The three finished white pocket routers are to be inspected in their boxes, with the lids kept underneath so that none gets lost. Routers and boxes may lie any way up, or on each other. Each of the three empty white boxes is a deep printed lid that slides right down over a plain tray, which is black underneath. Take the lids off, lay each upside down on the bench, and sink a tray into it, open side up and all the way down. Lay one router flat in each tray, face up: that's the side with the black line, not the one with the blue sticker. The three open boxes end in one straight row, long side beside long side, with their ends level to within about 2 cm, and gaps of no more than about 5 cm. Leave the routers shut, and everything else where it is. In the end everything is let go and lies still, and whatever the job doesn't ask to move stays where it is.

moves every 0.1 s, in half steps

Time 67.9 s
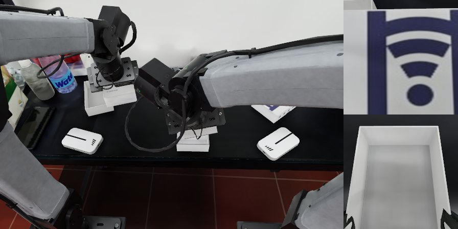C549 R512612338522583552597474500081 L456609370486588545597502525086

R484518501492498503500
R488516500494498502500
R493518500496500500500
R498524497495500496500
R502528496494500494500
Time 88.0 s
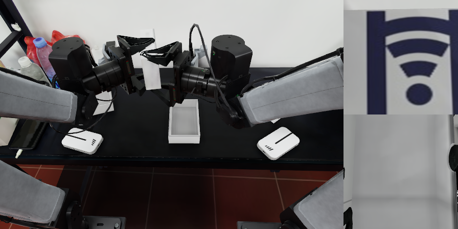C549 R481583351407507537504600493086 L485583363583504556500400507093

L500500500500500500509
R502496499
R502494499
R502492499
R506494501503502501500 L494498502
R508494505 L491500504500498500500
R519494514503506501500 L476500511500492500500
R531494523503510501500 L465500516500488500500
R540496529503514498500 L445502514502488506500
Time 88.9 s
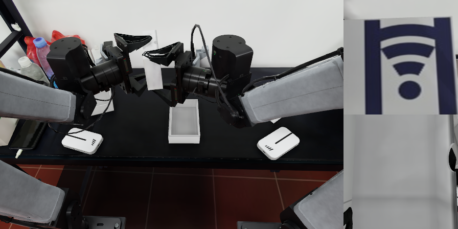C549 R483583353408508539505600492086 L483583364581504559500400507097

R546498530505516492500 L435502511504490514500
R528506513504510481500 L430506495503496527500
R512512500504506469500 L432510479503504538500
R494518487503504457500 L434514468500510548500
R485524481504502450500 L437524462496514553500
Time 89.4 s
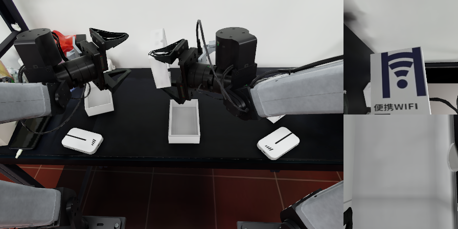C549 R485584354412520543518598493086 L467581365574515565518402502098

R481536474501502442500 L439540454490516554500
R487548475499504439500 L439550446485516555500
R491554475499504436500 L439556442482516554500
R495556477498506435500 L438552437484516556500
R497554476498506435500 L438550437484516556500
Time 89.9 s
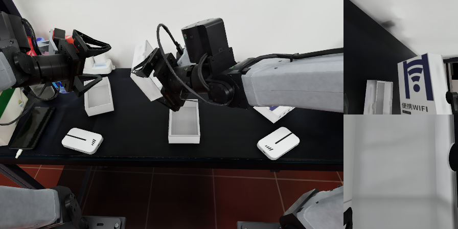C549 R479590348423548541551586494086 L452584360566541563551414503098

R499552479498506435500 L434550438484516556500
R501556480498506435500 L432552439482516557500
R504564481497506433500 L432548439482516557500
R506562480499506432500 L432540439484516556500
R506556480499506432500 L431534440485514555500
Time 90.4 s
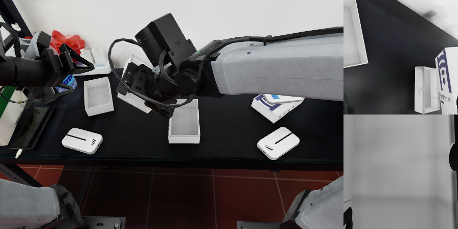C549 R473597342444573540578562496086 L438589353549565558578438504098

R507550481500508433500 L429530441488514555500
R510546482498510435500 L430526443488514555500
R514546481500510433500 L432524442488514555500
R516546480500510433500 L432522442488514555500
R518546479502510432500 L428522444491514556500
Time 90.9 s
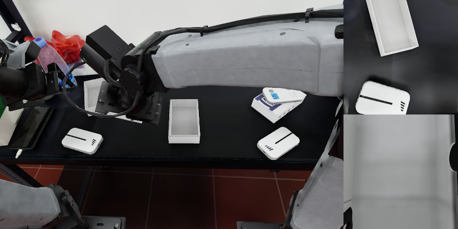C549 R468603338469586540594535497086 L425593346528580553594466502098

R519544478500510433500 L427524449491514553500
R527532487501510450500 L450522459492510539500
R530536490501512454500 L458518465490510533500
R532540494502512456500 L463508469492510531500
R522534498503510465500 L468504473495506525500
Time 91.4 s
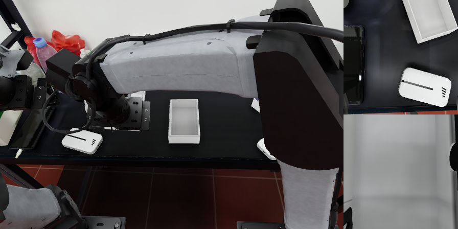C549 R466610334496591540600506497086 L413595340506586550600495497098

R521538499502508473500 L481502479495504515500
R525532503503508479500 L492506484494502506500
R520526509505508485500 L497508485494502502500
R515524509504508488500 L500508486
R512524507503506491500 L501508487
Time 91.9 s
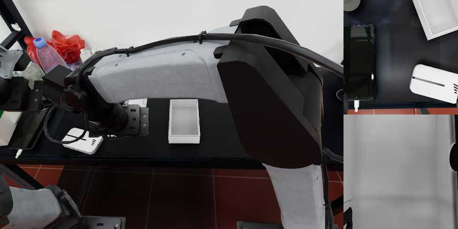C549 R466615333503592540600498497086 L411594339501587550600501496098

R510522508505506492500 L503508486
R506516510506506494500 L503506486
R503512512507506496500 L504506488
R505512511506506494500 L504506488
R508510509506506494500 L504508488
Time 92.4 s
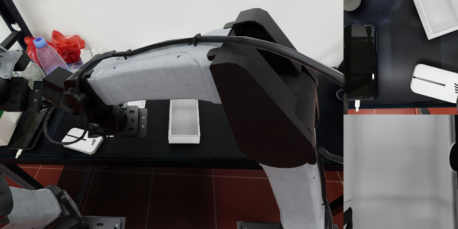C549 R465616334502591540600499496086 L411594339501587550600501496098

R509508506506506494500 L504508488
R509506506504506495500 L504506488
R510506505503506493500 L504506488
R512506507503506493500 L504506488
R512506507503506493500 L504506488
R513508506503506493500 L504506488
